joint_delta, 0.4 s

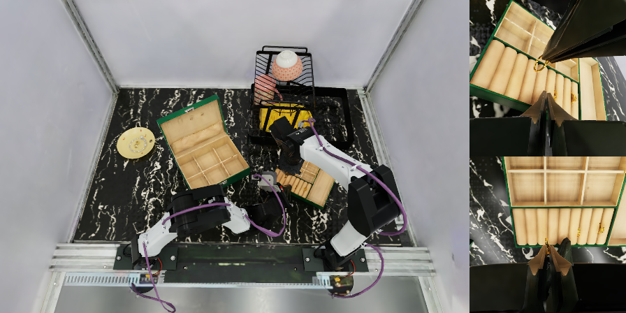R joints 30 94 69 -55 16 56, 280 -168 85, 29 -16 -94, -46 -89 0, 4. L joints -75 129 60 56 -46 -46, 243 -175 39, 88 -46 -15, -30 -76 58, 0. Camera -164 4 951, 50 2 -86, 1 -100 -1

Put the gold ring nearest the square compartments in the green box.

R576493618387595576496 L500503502490499505500
